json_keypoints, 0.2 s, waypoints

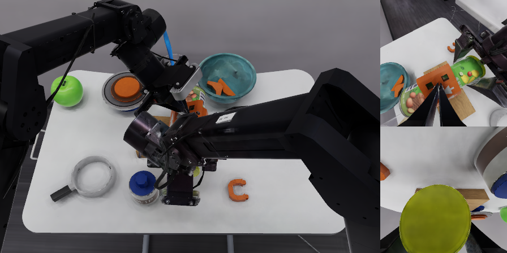R 293 -9 75, 47 -6 -88, 8 100 -3, 67. L 365 -8 135, -33 -59 -73, -84 54 -6, 0. Camera -33 -27 708, 53 1 -85, 0 -100 -1
{"right": {"points": [236.2, -1.0, 180.9, 289.4, -51.8, 76.7, 296.3, 34.5, 74.1]}, "left": {"points": [404.7, 63.4, 222.8, 356.2, -2.5, 134.4, 373.0, -13.3, 135.5]}}

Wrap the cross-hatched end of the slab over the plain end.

{"right": {"points": [235.9, 1.2, 181.3, 289.0, -39.1, 75.5, 293.3, 30.8, 74.3]}, "left": {"points": [404.9, 57.3, 219.4, 357.2, -10.9, 132.3, 374.0, -21.7, 133.9]}}
